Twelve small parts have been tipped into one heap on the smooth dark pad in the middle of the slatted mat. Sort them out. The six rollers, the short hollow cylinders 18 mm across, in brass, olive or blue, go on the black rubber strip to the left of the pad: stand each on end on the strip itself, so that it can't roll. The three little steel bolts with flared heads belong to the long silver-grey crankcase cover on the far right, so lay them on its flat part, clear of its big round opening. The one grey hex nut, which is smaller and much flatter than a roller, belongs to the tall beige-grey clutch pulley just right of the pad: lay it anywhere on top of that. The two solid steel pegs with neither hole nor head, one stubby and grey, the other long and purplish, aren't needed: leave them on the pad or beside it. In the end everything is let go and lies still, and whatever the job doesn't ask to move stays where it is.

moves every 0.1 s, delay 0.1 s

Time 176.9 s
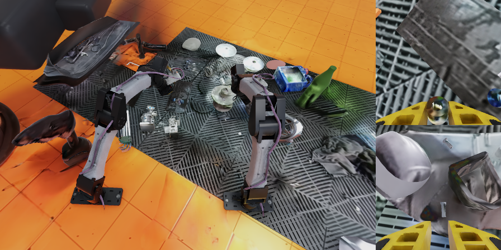C558 R584694412560573532544503410014 L471702434528584546556525421017

R507484499503502500500 L471460510511487485500
R506484500504502500500 L471465508510487484500
R504485501504502500500 L470471503508488485500
R501490501503501500500 L465471506509487484500
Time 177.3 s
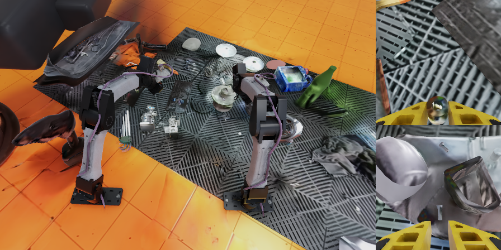C558 R585692412560573532543504410014 L459698434528580553569522431017

R500496501 L462471508511486484500
L464472506511486484500
R500503500 L464475507511486484500
R500503500 L464477507511486484500
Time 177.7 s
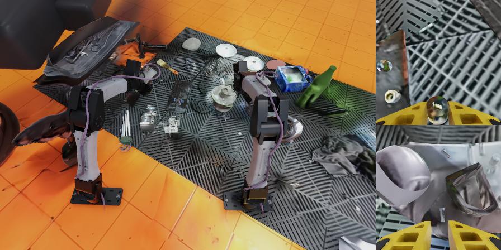C558 R585690412560573533542506410014 L446699433528575560580516442017

R500503500 L466479507511487484500
R500503500 L467484507511486485500
R499503500 L472485507511488486500
R499502500 L477485506511489487500
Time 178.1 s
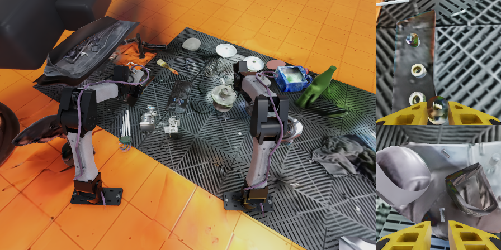C558 R585690412560573533542506410014 L433702432526571566589509456017

R500503500 L482483506511491488500
R500502500 L488478507511493491500
R499502500 L493479507511495492500
R499502500 L496481506510495493500
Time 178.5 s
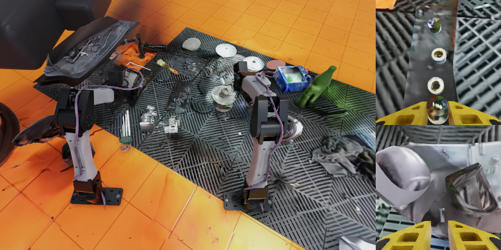C558 R586690412560573533542506409014 L427706432524567570593503465017

R500502500 L496485504509496493500
R500502500 L495488503507496494500
R500502500 L494490503507496495500
R500502500 L494492503506496495500
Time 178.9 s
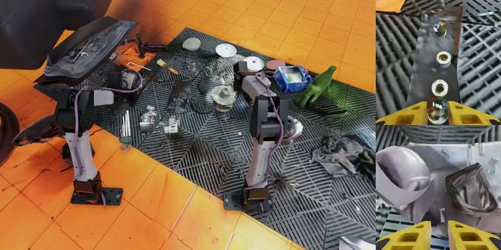C558 R586690412560573533542506409014 L426706433525563574595501468017

R500502500 L494495502506496495500
R500502500 L495496502505496496500
R500502500 L496496502504497496500
R499502500 L497495501503498497500
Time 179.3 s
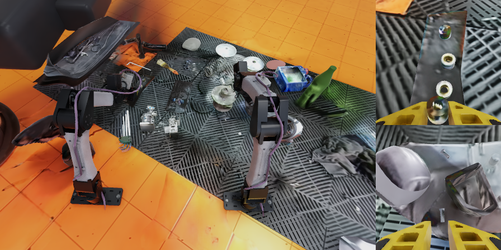C558 R586690412560573533542506409014 L425706433524560576596499470017

R499502500 L497496501503498498500
R500502500 L497497500503498498500
R500502500 L497497500503498499500
L497497500
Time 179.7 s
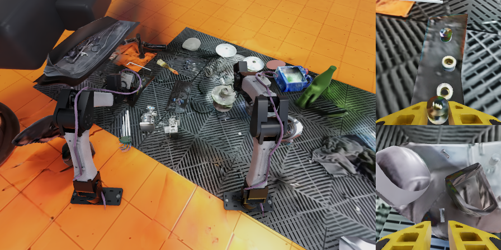C558 R586690412560573533542506409014 L425706433524559577596498471017

L498496501
L498495502
L499496501
L499498500
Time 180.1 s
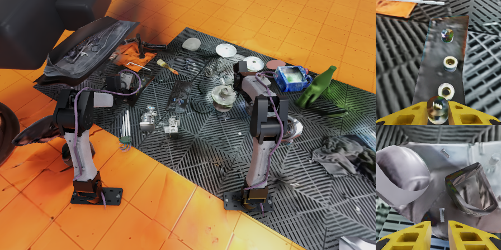C558 R586690412560573533542506409014 L425705434524558578596498472017

L499498499
L499498499
L500497500
L500497500
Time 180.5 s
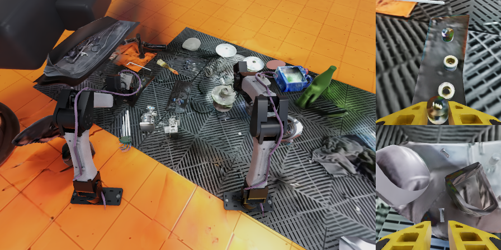C558 R586690412560573533542506409014 L425706433524558578596498472017

L500497500
L500497500
L500497500
L500497500
L500497500
L500497500
L500497500
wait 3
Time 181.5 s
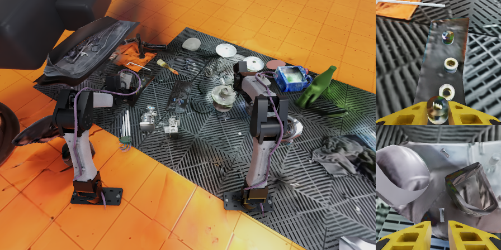C558 R586690412560573533542506409014 L425705434524557579596498472017

hold
L499507498
L499511497
L499515497
L499515499
L499513501
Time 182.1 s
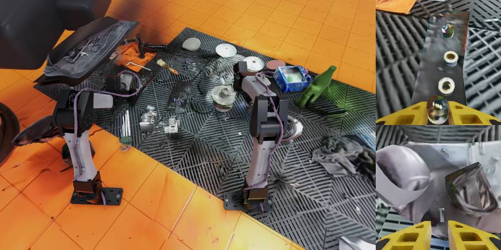C558 R586690412560573533542506409014 L424706432524558578596498472017

L499515502
L499516501
L500517501
L500518500
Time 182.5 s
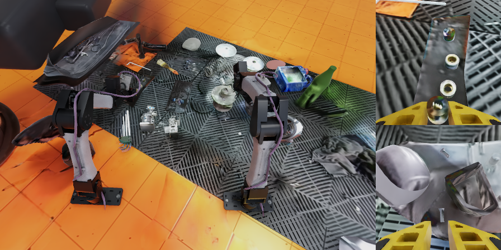C558 R586690412560573533542506409014 L424706433524556579596498473017

L500518499
L500519499497501500514
L500519499497501500509
L500517499
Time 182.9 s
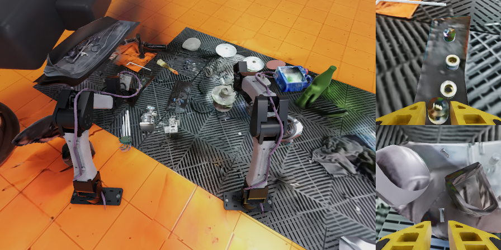C558 R586690412560573533542506409014 L424707433523556579596498473024

L501511499
L502503500
L502499501
L502499500
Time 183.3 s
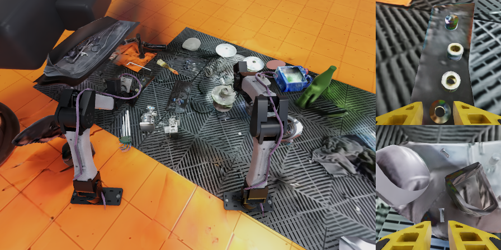C558 R586690412560573533542506409014 L424710433523558578596498473026

L501499500
L501499499
L500495496
L498491493
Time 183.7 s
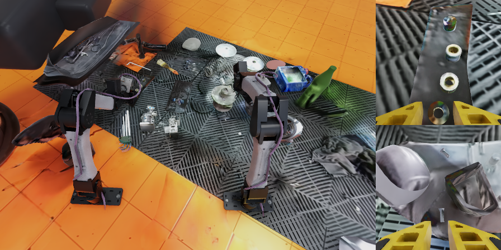C558 R586690412560573533542506409014 L424710433524558578596498472026

L497487491
L496480490
L496472491
L496469490
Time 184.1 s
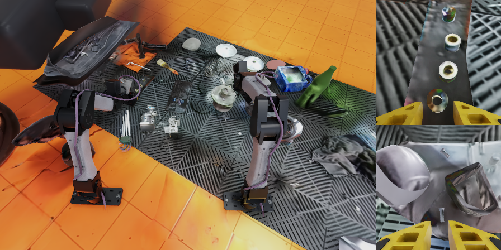C558 R586690412560573533542506409014 L423711430524559577596497472026

L498471489501500500510
L499474487500501501510
L513477485497505502505
L528479483495508504500
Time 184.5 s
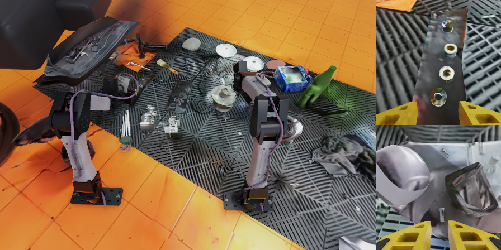C558 R586690412560573533542506409014 L423705428524558578596498471035

L538481483493511504500
L547482486493513505500
L548481489494513506500
L546482490494512506500
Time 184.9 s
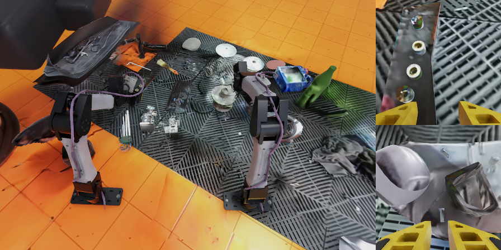C558 R586690412560573533542506409014 L433703424530564571592499462035

L545486490493512506500
L544492489492512507500
L542498489491511507500
L543507488489511508493
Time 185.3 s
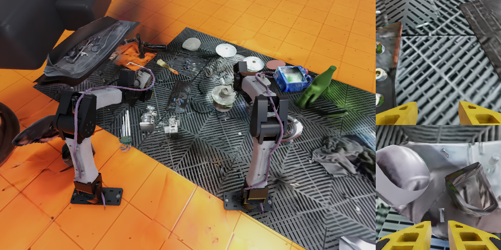C558 R586690412560573533542506409014 L449697424537567564586501449035

L543512486488511509493
L542511487488511509500
L541509486489511510500
L540508487489511510500
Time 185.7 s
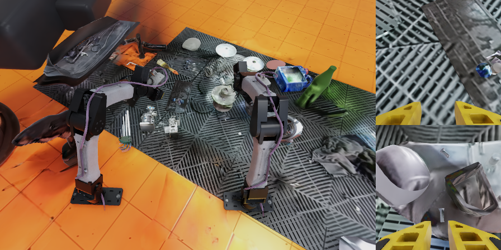C558 R586690412560573533542506409014 L464699424541574553578501438029

L534509487490510509500
L535511486489510509500
L532513485489510509500
L526511486490508508500
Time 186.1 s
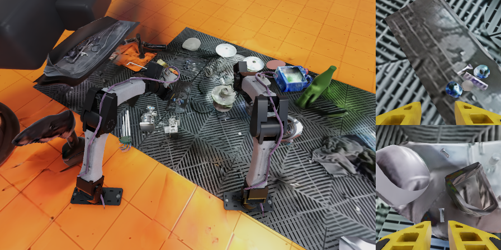C558 R586690412560573533542506409014 L477700424543579544571501429029

L522510484491508508500
L519509484491507507500
L518507487492506506500
L514507487493505506500
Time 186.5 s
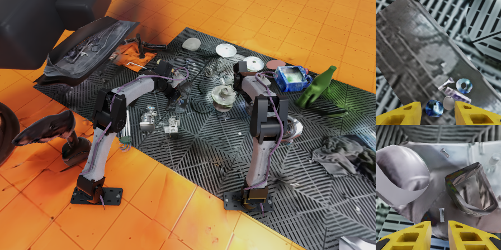C558 R586690412560573533542506409014 L485702424542583536565500424029

L511508486493505505500
L509509486493504505500
L509508488494504504500
L509508488494504504500
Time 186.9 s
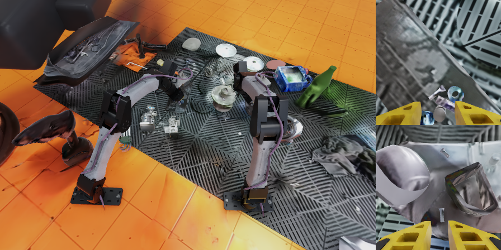C558 R586690412560573533542506409014 L489704423541585532562500422029

L510507487495504504500
L510506487495504503500
L509505487495504503500
L506503489496503503500
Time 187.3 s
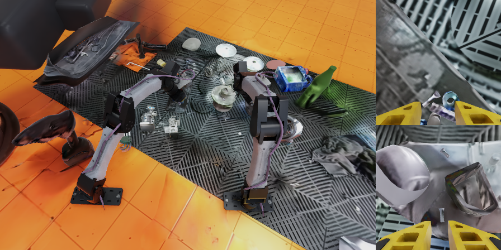C558 R586690412560573533542506409014 L491706423540587530560499420029

L504502489496502502500
L502502489496502502500
L502501490496501502500
L503501490497501502500
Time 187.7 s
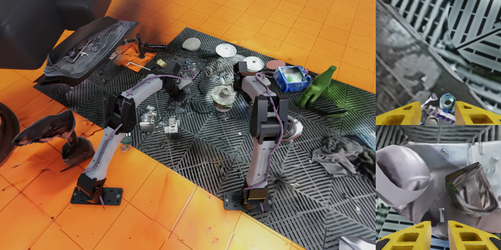C558 R586690412560573533542506409014 L491706423540587528559499420029

L503501491497501501500
L502502493
L500501497
hold
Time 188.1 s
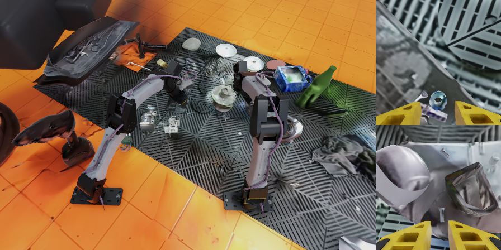C558 R586690412560573533542506409014 L493706420540588525558497419029

hold
L500499502
L499500502
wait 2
L500505501502498501500
L501509501503497502500
